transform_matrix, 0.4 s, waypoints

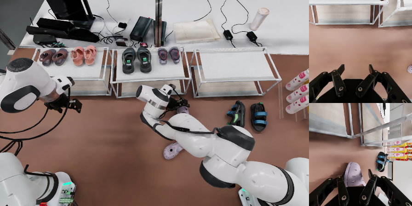R 468 -165 52, 9 -76 -64, 1 -64 77, 74. L 335 438 253, 0 0 -100, 4 -100 0, 83. Camera 6 6 1012, 46 2 -89, 3 -100 0
right matrix: 0.996 0.009 0.089 0.468 0.074 -0.643 -0.762 -0.165 0.050 0.766 -0.641 0.052; gripper: 0.074
left matrix: 0.999 0.037 -0.003 0.335 0.037 -0.999 -0.004 0.438 -0.003 0.004 -1.000 0.253; gripper: 0.083

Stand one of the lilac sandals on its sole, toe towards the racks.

right matrix: 0.996 0.012 0.084 0.463 0.072 -0.642 -0.763 -0.146 0.045 0.766 -0.641 0.055
left gripper: 0.084
